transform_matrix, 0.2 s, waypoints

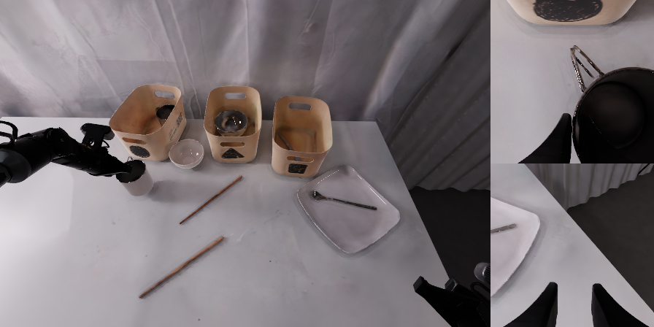R 155 -409 204, 62 -46 -63, -58 -81 2, 25. L 464 324 105, 40 -8 -91, -20 -98 0, 5. Camera 86 -47 638, 61 1 -80, 2 -100 0
right matrix: 0.527 -0.581 0.620 0.155 -0.354 -0.814 -0.461 -0.409 0.772 0.023 -0.635 0.204; gripper: 0.025
left matrix: 0.895 -0.196 0.400 0.464 -0.180 -0.981 -0.078 0.324 0.407 -0.002 -0.913 0.105; gripper: 0.005

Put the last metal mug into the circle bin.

right matrix: 0.527 -0.581 0.620 0.155 -0.354 -0.814 -0.461 -0.409 0.773 0.024 -0.634 0.204; gripper: 0.026
left matrix: 0.896 -0.196 0.399 0.463 -0.179 -0.981 -0.080 0.322 0.407 0.000 -0.914 0.107; gripper: 0.000
